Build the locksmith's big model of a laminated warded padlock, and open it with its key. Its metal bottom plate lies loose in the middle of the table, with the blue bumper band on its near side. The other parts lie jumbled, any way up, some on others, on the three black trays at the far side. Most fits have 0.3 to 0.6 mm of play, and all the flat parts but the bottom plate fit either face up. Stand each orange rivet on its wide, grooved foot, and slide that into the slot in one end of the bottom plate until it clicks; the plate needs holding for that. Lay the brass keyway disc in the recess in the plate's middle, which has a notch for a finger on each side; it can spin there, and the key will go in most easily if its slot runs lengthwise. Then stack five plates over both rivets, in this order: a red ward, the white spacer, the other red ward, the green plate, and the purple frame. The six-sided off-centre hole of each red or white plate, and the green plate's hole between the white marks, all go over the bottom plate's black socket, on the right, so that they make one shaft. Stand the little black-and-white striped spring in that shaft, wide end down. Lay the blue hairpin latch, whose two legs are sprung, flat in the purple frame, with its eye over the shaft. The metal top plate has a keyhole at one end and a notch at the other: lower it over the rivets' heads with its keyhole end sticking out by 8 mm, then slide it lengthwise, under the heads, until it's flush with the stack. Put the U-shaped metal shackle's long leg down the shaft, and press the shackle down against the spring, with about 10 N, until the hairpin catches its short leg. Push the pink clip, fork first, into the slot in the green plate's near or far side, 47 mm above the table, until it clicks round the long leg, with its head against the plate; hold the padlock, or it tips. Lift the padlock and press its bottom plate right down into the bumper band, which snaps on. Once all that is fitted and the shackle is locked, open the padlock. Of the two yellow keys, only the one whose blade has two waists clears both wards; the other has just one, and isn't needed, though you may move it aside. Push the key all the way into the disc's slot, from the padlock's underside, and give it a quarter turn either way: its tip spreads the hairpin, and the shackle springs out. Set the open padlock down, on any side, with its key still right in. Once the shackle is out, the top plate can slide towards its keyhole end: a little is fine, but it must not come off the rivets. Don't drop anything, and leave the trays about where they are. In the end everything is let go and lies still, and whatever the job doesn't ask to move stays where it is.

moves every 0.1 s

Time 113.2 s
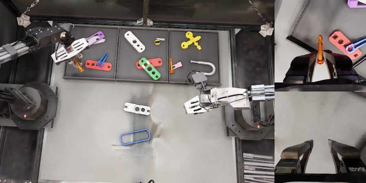C577 R559750288497600504406499466034 L435752334505599484414496449008

R476502502515484508522 L520493491512517509493
R476503502515484508512 L520493491513517508493
R475503502515484509500 L520495490514517508493
R473503501514484510500 L521496490514517507493
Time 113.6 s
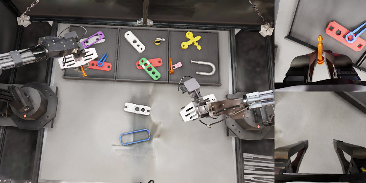C577 R551752289487597520414499449051 L440752329492600500406492466008

R474504501514483509500 L522496490514517507493
R474505501513483509500 L522496489515517506493
R474505501513483509500 L522497488516517505493
R472506501512482510500 L522497488516517504493
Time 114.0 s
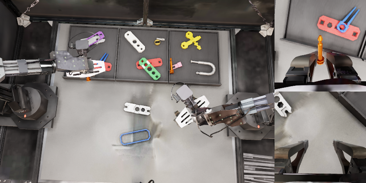C577 R542753289471590532426500433051 L445751324486597521402489484008

R471507500512481509500 L521497488516516503493
R469508499511481509500 L522497488516516502493
R467508499510480509500 L522497487517516501493
R464509499507479509500 L522497486517516500493
